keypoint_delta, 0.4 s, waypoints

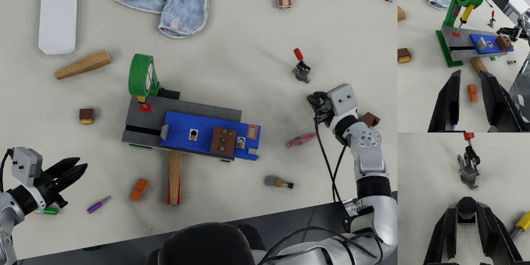R 275 899 322, -39 50 77, 89 0 45, 18. L -229 765 139, 67 41 62, 74 -43 -51, 21. Camera 926, 0 97 26, 100 0 0

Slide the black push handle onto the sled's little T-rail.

R498474492510502503476502488 L635521489436496567412474553
